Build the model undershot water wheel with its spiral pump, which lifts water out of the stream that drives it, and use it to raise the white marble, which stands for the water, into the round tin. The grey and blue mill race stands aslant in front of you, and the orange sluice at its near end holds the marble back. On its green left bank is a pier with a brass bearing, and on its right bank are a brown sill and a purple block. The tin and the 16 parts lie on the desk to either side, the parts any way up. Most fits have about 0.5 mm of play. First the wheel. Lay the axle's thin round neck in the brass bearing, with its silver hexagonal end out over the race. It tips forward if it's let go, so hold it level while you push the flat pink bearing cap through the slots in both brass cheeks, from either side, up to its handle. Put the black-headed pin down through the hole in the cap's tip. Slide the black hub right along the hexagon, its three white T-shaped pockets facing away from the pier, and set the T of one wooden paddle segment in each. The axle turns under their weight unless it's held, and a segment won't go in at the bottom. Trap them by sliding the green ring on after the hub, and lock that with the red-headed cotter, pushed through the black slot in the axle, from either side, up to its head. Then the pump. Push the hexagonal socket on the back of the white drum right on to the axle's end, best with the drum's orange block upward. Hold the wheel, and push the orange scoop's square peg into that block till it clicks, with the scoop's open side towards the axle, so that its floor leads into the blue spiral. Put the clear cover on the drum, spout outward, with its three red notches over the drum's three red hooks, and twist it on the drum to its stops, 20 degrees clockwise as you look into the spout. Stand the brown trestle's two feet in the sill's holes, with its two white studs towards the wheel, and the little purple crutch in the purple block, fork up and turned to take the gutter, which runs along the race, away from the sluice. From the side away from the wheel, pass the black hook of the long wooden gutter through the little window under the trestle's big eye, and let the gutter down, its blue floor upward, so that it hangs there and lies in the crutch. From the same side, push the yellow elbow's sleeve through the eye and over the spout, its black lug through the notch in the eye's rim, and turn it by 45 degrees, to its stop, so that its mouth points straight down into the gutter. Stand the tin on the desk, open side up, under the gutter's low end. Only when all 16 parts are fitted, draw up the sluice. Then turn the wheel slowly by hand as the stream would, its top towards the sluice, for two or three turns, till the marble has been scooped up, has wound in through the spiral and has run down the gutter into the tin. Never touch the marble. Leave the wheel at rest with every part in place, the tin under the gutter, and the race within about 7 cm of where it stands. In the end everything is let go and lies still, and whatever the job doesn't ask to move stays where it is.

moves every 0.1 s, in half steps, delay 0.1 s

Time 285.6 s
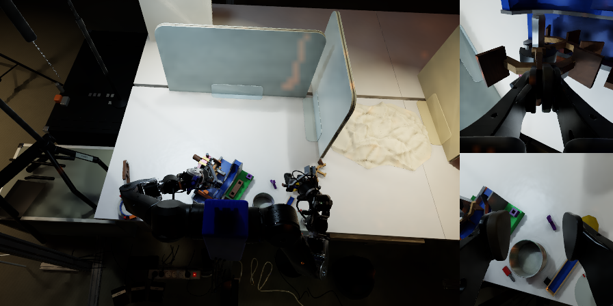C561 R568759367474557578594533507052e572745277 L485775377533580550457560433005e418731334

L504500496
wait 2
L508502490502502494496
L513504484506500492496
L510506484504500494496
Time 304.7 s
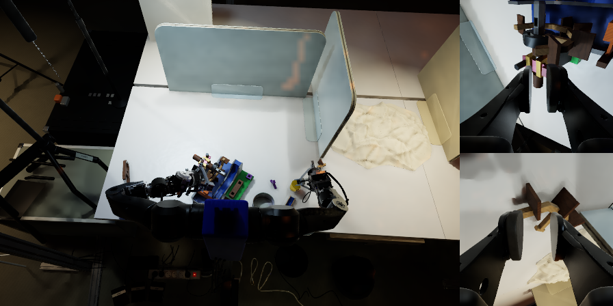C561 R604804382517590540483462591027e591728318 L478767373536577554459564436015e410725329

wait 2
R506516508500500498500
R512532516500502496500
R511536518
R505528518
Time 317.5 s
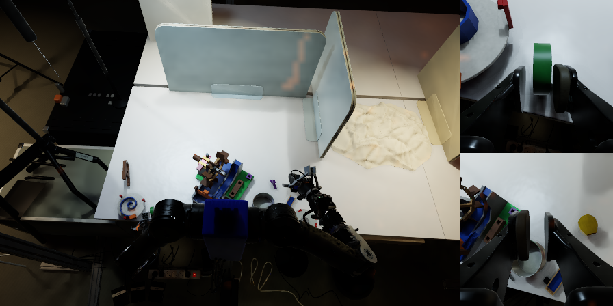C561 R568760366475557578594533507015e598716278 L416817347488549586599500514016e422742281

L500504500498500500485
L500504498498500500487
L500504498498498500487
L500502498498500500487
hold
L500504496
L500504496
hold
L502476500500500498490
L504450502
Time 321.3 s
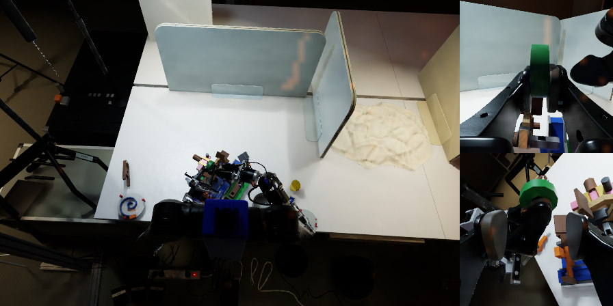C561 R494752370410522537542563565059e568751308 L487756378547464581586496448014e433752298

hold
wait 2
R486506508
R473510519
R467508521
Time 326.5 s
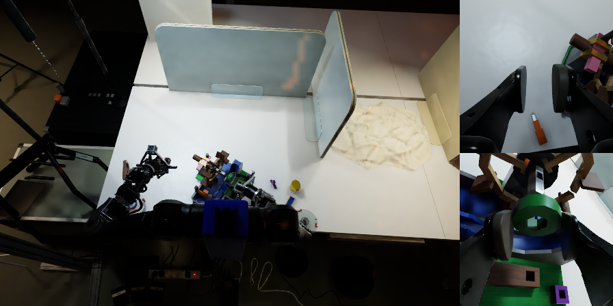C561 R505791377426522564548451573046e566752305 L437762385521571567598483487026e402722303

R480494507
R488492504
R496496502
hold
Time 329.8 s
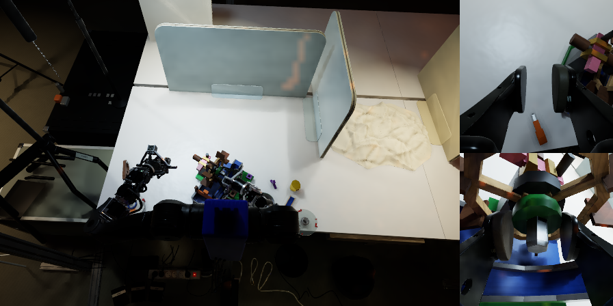C561 R492790385426521564549451572046e556755312 L437762385521571567598483487026e402722303

hold
R494500504
R488500508
R484496508
R486492506502500502490
R486486502504498504490
R486484502504498506490
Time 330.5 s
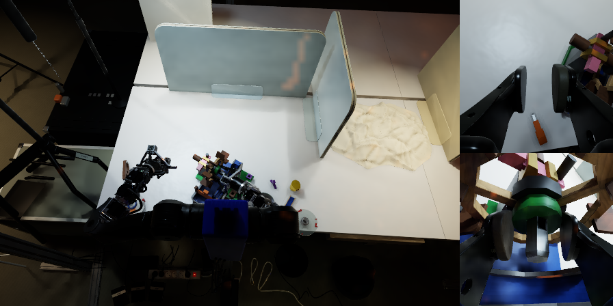C561 R491790386426521564549451572046e555755313 L437762385521571567598483487026e402722303

R486486502
R486486500
R488486500
R488486502
R488486502
R488486500
R488488500
R488488500
R488488500
R488488500
R488488500
R488488500
R488488500
R496494500502500502490
R502500502500500500490
R502498500500500500514
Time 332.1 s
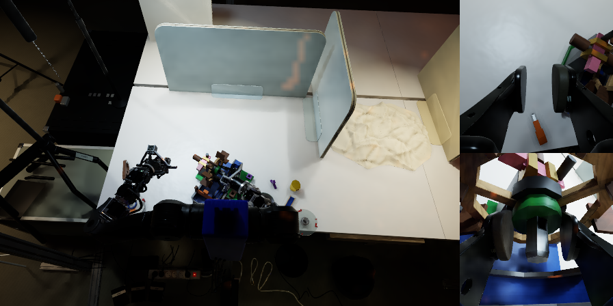C561 R491790386426521564548450572046e555755313 L437762385521571567598483487026e402722303

R500498500500500502510
R502500500500500500506
R508508500
R508508500
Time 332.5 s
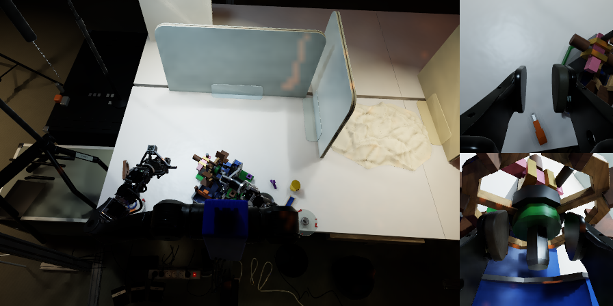C561 R490788386426519564549450572055e555755312 L437762385521571567598483487026e402722303

R508510500
R524504485
R539498473
R551506458488506492474
R554524446473512483474
R550528440463514475485
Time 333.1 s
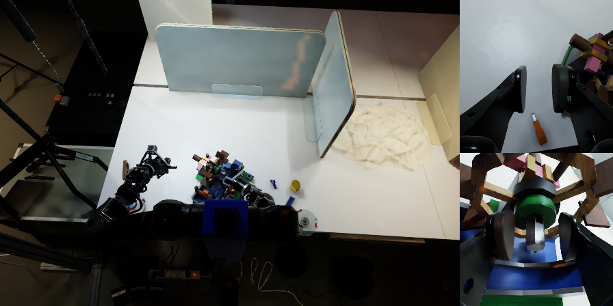C561 R496788381429527565549453574031e560754308 L437762385521571567598483487026e402722303

R546530437457516471500
R542536433453516469500
R540536433453516471500
R540532439455518471500
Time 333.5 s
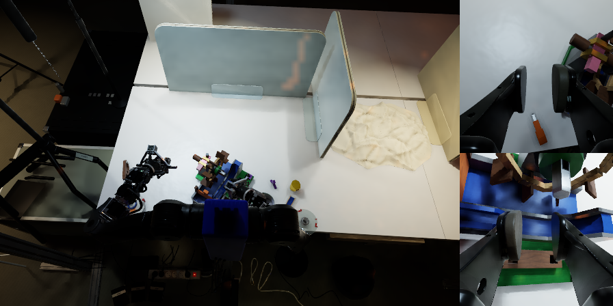C561 R502793371443556560549465580029e564753301 L437762385521571567598483487026e402722303

R542530441457518469500
R540528439455518469500
R534526441455518471500
R532526443455518473500e464512489
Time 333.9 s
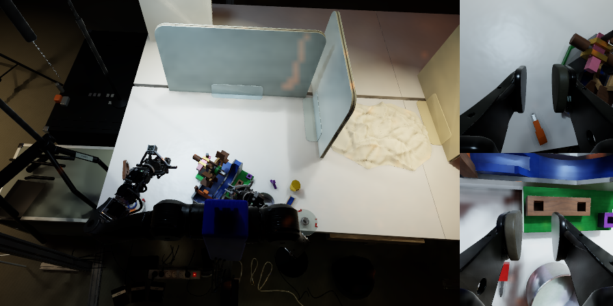C561 R512800358468586540553481583029e562754297 L437762385521571567598483487026e402722303

R532528443455518471500e462512493
R532526443455518473500
R530526441455518473500
R531524455463516475500
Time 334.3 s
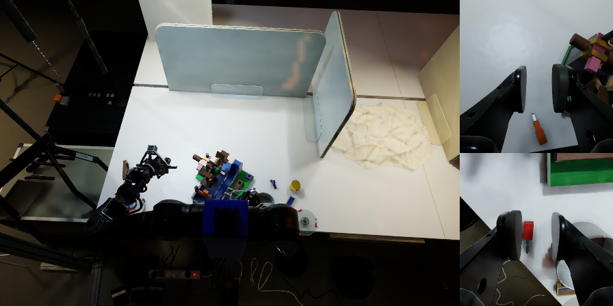C561 R518806346490599513560496580029e556756297 L437762385521571567598483487026e402722303

R523520467471514481500
R514510486486508490500
R506504496494504496500
R504502500
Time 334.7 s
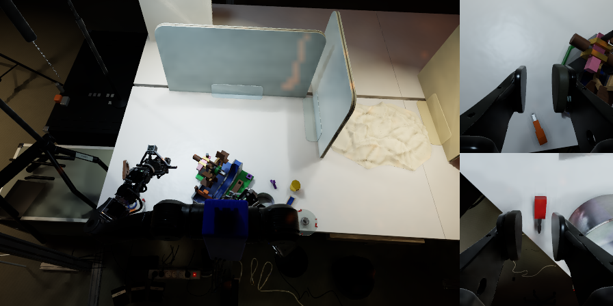C561 R520808342498600502563500577029e553757298 L437762385521571567598483487026e402722303

R506502500e508498504
R506502498
R508502500
R506502498
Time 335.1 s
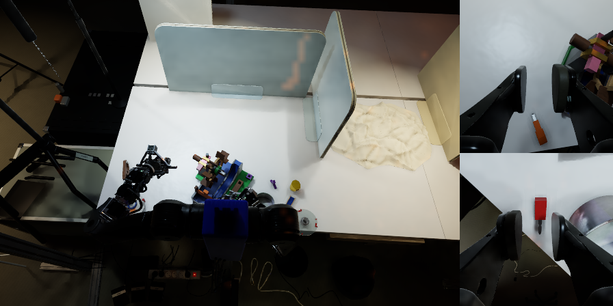C561 R520808342497600501564501577029e553757299 L437762385521571567598483487026e402722303

R504502498
R504502498
hold
hold
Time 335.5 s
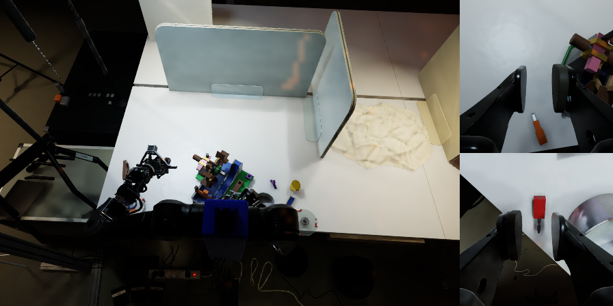C561 R521808342498600501564500577029e553757299 L437762385521571567598483487026e402722303

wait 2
R504518500
R510538502500502498500
R512542500
R508534498
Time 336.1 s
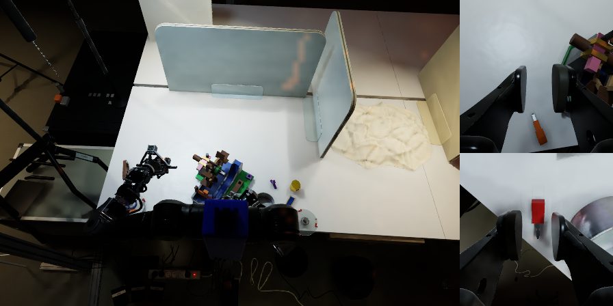C561 R522812342499600501565500576029e554757299 L437762385521571567598483487026e402722303

R500526500
R496524502
R496514502500498500476e504498514
R494504502500498500476e506498512
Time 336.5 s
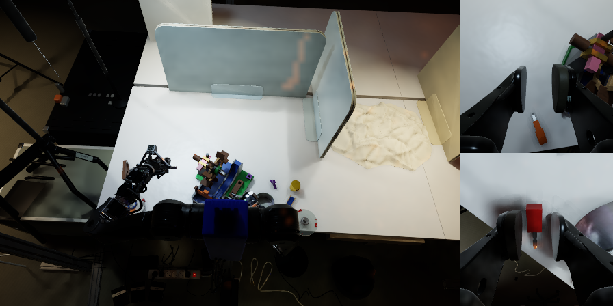C561 R523818342500600500565500576023e554757299 L437762385521571567598483487026e402722303

R496500504502500500488
R502500504500500500492
R500500502500500500492
R500500502500500500492
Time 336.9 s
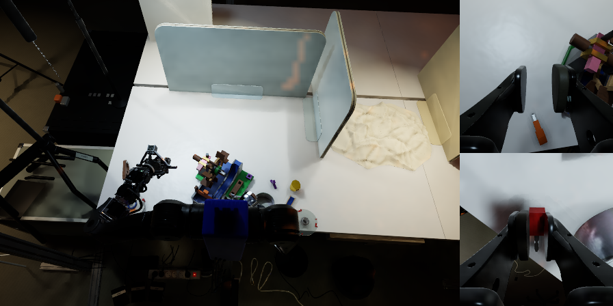C561 R522818342500600500565500576014e554756301 L437762385521571567598483487026e402722303

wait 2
R498476502502500502490
R496452504
R487440516512500516490
R481442529519500525490
R479448541527498535490
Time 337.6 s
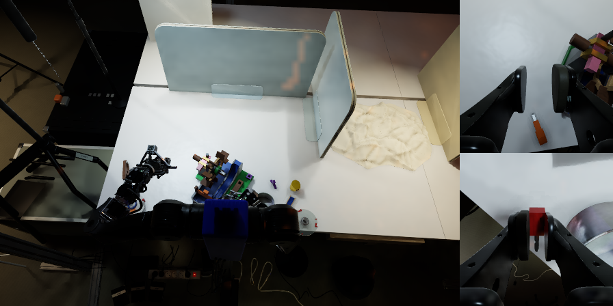C561 R520808346491599507565500576014e557756300 L437762385521571567598483487026e402722303

R475452545531498541490e546484489
R477454547533498545490e546484487
R479454547533496543490
R477452547533498543490
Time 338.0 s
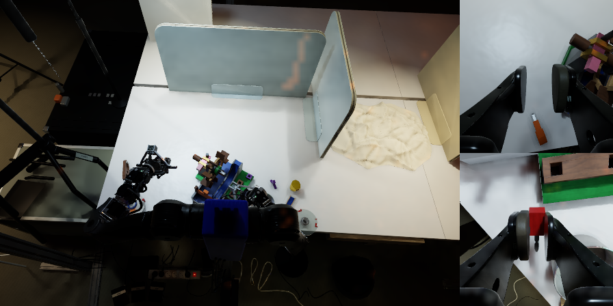C561 R513798356461587529562502578014e564754299 L437762385521571567598483487026e402722303

R473452547533498545490
R473452547533498547490
R475456545531498545490
R477458545529498543490
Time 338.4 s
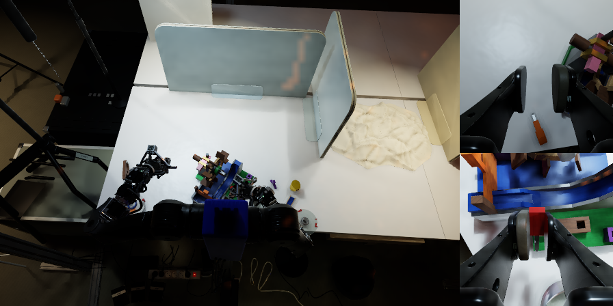C561 R506787366434559546559503581014e566752298 L437762385521571567598483487026e402722303

R475458549531498545490
R476456553533498545490e501500532
R472452555533498547490e495500546
R470454551531496541490
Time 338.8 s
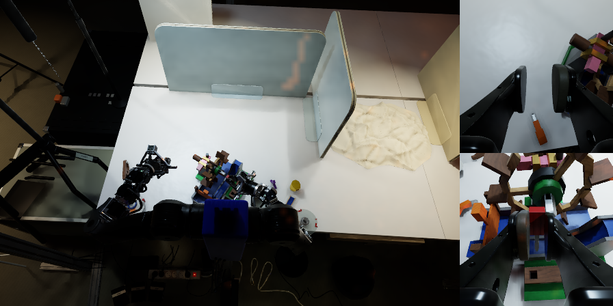C561 R501778375419523555557503582014e565753301 L437762385521571567598483487026e402722303

R474460551529498539490
R461472543521498529490
R455488537510498516490e470502553
R467492523504498508490e485498534
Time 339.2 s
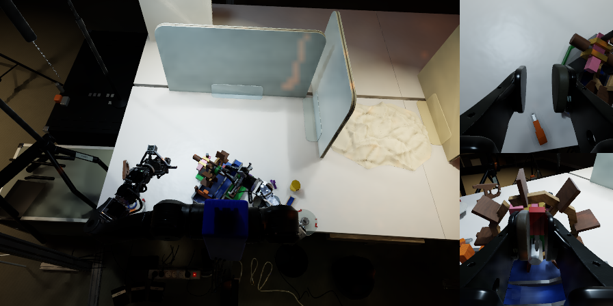C561 R496773383417500556556502583014e561754309 L437762385521571567598483487026e402722303

R484492510
R496496504
R498498500
hold
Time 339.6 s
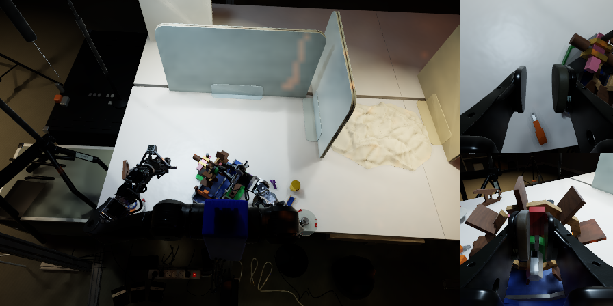C561 R495773384417499555555501584014e560753313 L437762385521571567598483487026e402722303

R496498498
R498498498
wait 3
Re520488515
hold
R502504500
R504498504
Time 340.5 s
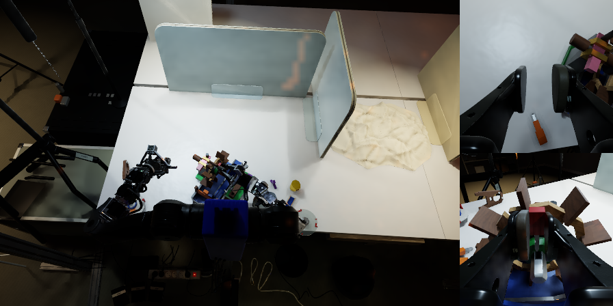C561 R493772384416498555555502584014e561752314 L437762385521571567598483487026e402722303

R502498504
hold
hold
hold
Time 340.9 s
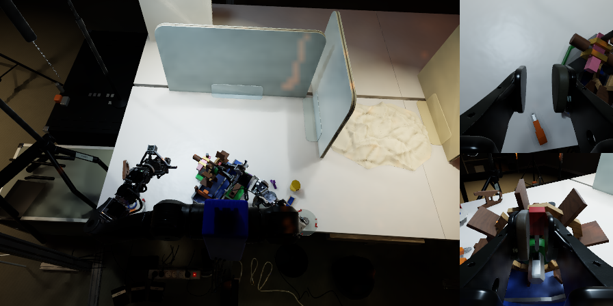C561 R494772384416498555555502584014e562752314 L437762385521571567598483487026e402722303

hold
hold
hold
R496506498
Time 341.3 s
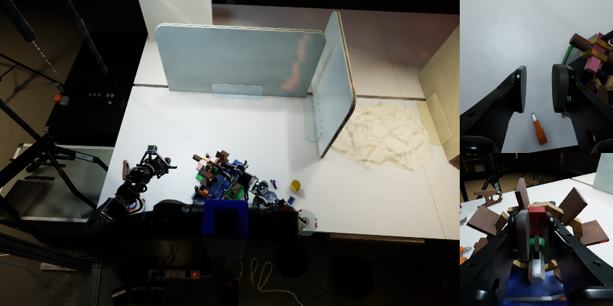C561 R494772384416498555555502584014e562752315 L437762385521571567598483487026e402722303

R492510496500500498490
R492510496
R492504498
R494504498
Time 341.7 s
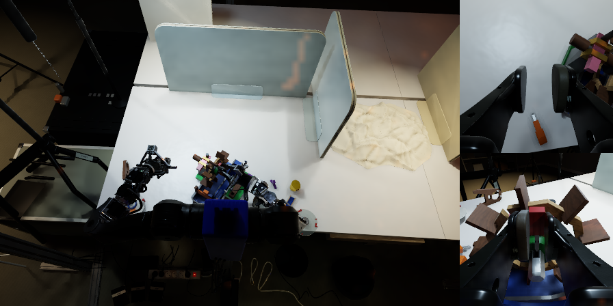C561 R494773384417498555555501583014e562752315 L437762385521571567598483487026e402722303

R496504498
R496502498
R496502498
R496502498
R496502498
R496502498
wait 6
R498506498
R498510498
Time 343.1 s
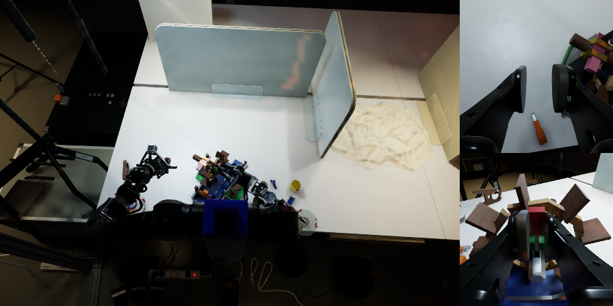C561 R494773384417498555555501583014e561752315 L437762385521571567598483487026e402722303

R496514498
R496518498
R498510500
R500510500
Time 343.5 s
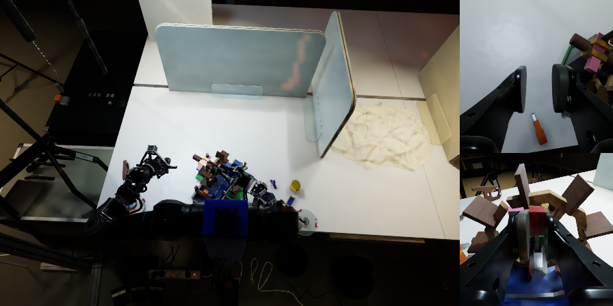C561 R493776384417499556556502583014e560753315 L437762385521571567598483487026e402722303

R498504500
R498502500
hold
hold
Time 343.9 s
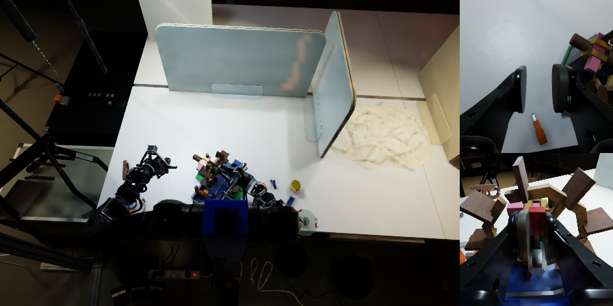C561 R493777384417499556556502583014e560753315 L437762385521571567598483487026e402722303

hold
R498496500
R498496500
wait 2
R498506498
R496512498504498498490
R496522498
R496526500
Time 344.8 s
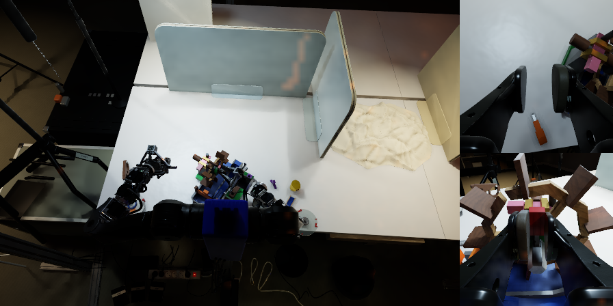C561 R493779384417497555555499583014e559753316 L437762385521571567598483487026e402722303

R496528500498500496490
R498526498496500494490
R500522496496498494490
R502522494496498494490
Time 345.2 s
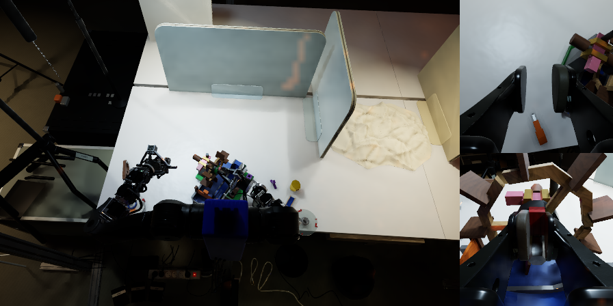C561 R493782384417498555555500583014e558753317 L437762385521571567598483487026e402722303

R502520494496498492490
R502520494496500492490
R502520494496500492490
R502520494496500492490
R502518496496500492490
R502518496496500492490
R502518496496500492490
R502518496496500492490
R502518496496500492490
R502518496498500492490
R502518496498500492490
R502518496496500492490
R500518496496500492490
R502518496496500492490
R500508498498500496490
R500500500500500500490
R500502500500500500514
R500504500500500500510
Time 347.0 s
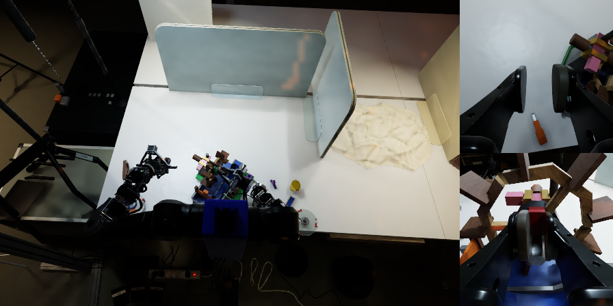C561 R493782384416498555555499584015e557753317 L437762385521571567598483487026e402722303

R502504498498502500507
R508502502
R508502502
R508502502
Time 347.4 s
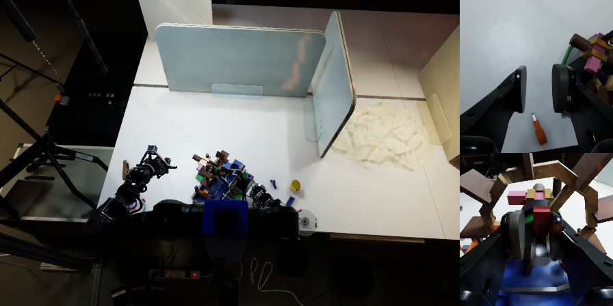C561 R492783384416498554554500584024e557753317 L437762385521571567598483487026e402722303

R526502489 L486514488494496500531
R543498477 L469528477490490502531
R577492470490512498500 L445550458482484505519
R599482469480522497500 L430562446476480507500e501498462
